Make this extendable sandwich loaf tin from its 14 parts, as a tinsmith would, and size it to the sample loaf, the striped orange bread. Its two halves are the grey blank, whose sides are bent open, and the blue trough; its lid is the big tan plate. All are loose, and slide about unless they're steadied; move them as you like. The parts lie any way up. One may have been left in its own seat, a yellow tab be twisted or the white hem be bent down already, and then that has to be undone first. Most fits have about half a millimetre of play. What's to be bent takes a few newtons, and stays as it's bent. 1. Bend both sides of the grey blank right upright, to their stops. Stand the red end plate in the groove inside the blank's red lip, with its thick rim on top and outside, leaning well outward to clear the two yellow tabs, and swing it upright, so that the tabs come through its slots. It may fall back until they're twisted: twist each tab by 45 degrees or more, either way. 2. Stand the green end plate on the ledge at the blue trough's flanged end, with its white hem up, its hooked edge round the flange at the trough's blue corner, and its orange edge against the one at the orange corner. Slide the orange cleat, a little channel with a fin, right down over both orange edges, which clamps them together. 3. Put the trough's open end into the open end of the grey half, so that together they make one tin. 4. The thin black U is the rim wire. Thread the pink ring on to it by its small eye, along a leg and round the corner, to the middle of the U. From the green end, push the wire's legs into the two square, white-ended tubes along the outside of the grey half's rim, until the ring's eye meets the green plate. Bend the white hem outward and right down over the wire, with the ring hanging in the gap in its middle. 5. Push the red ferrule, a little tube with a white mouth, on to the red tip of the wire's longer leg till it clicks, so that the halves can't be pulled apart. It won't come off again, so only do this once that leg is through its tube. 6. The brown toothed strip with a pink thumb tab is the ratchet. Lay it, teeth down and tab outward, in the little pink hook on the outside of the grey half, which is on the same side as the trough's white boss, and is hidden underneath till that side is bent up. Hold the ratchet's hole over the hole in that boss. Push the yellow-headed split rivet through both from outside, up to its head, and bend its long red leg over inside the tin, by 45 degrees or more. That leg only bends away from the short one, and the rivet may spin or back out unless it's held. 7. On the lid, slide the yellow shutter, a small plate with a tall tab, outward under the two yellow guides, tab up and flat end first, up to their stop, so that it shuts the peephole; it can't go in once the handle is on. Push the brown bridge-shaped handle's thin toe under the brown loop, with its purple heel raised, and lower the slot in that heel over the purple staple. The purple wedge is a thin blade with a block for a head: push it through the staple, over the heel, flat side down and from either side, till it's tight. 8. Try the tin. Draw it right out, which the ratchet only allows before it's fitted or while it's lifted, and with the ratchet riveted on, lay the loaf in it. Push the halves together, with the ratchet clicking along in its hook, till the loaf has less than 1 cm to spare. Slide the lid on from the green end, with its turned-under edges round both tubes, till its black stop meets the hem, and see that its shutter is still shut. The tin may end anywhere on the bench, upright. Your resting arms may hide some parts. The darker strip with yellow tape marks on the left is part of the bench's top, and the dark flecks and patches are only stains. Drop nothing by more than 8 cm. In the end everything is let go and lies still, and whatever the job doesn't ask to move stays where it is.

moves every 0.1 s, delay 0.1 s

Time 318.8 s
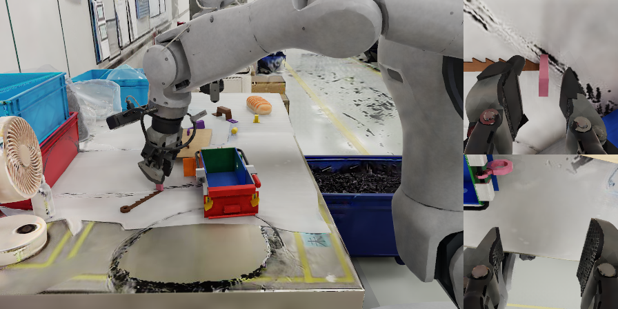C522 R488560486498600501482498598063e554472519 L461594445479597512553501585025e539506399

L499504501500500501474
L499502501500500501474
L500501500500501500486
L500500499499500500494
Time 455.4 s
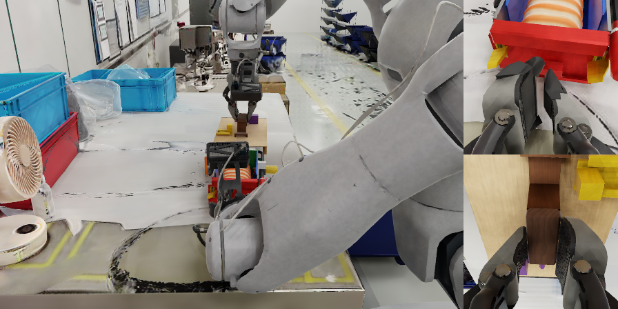C522 R506577494498600498400498505024e561467525 L501592420491524597600498510000e559521339

L500506505
L500504505
L499504505
L499504505500501501500
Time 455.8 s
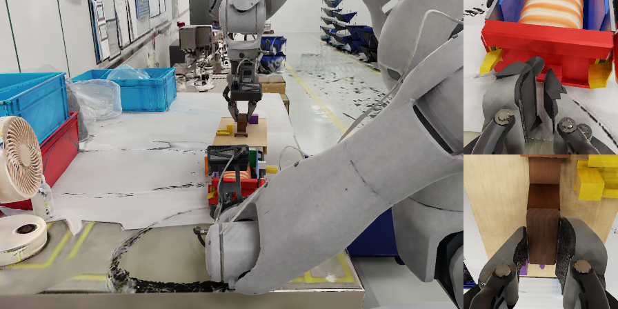C522 R506577494498600497400498505024e561468527 L502594422492524597600498509000e557523341

L499504504
L500502503
hold
hold
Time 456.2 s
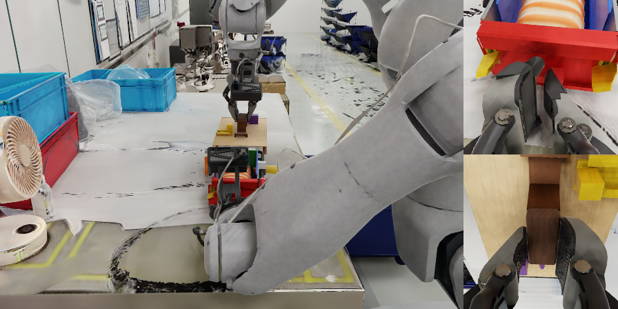C522 R506577494498600497400498505024e561468527 L502595423492523597600499508000e557524342

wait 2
R501500498
R501500497
R502501493
R501501489
R501501486
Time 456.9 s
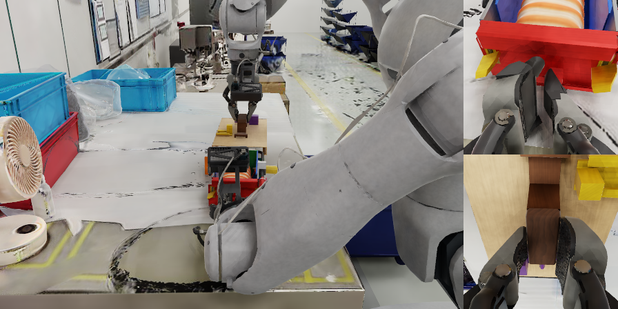C522 R506577492498600497400498506024e560468525 L502595423492524597600499508000e557524342

R500500485
R500500484
R499501483
R499501483e494504492
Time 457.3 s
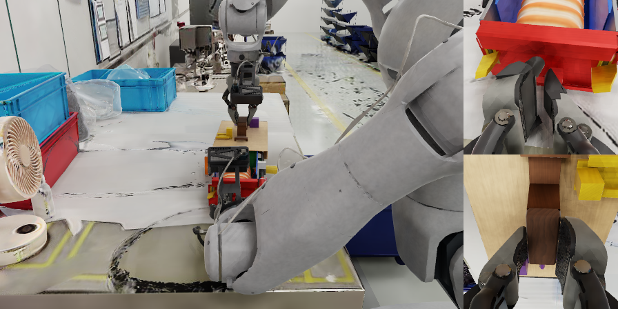C522 R506577486498600497400498506024e559469522 L502595423492524597600499508000e557524342

R500502484e494505493
R500502484
R500501486
R499501487
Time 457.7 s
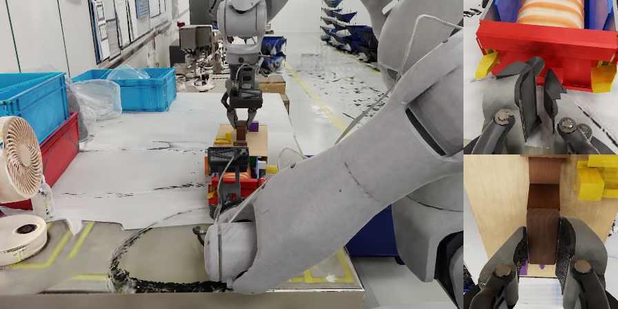C522 R505577480498600497400498506024e557470519 L502595423492524597600499508000e557524342

R499501488
R500500490
R500500492
R500500493
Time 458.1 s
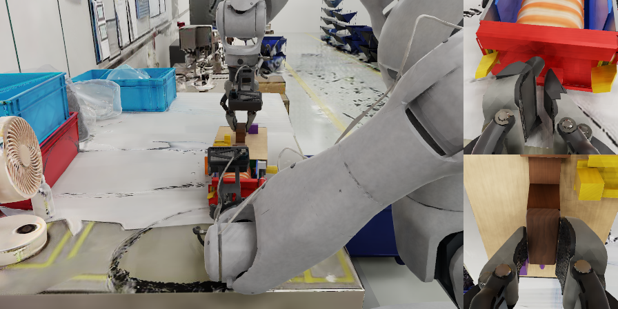C522 R505577476498600497400498505024e556470516 L502595423492524597600499508000e557524342

R500500493
R500500493
R500501494
R500501495
